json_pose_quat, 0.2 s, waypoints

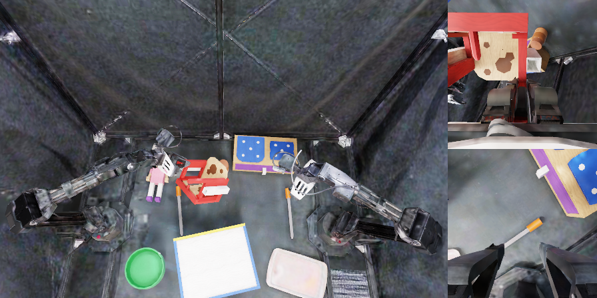R 124 -282 216, 14 20 -97, 83 -56 1, 39. L 189 126 272, 28 -72 -63, 71 60 -37, 12. Camera -231 -23 1260, 43 1 -90, 2 -100 0
{"right": {"position": [0.124, -0.282, 0.216], "rotation": [0.054, -0.877, -0.465, -0.109], "gripper": 0.039}, "left": {"position": [0.189, 0.126, 0.272], "rotation": [0.283, 0.310, 0.849, -0.321], "gripper": 0.012}}

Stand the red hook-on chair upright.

{"right": {"position": [0.123, -0.280, 0.221], "rotation": [0.061, -0.874, -0.470, -0.109], "gripper": 0.040}, "left": {"position": [0.191, 0.056, 0.242], "rotation": [0.335, 0.312, 0.812, -0.361], "gripper": 0.000}}
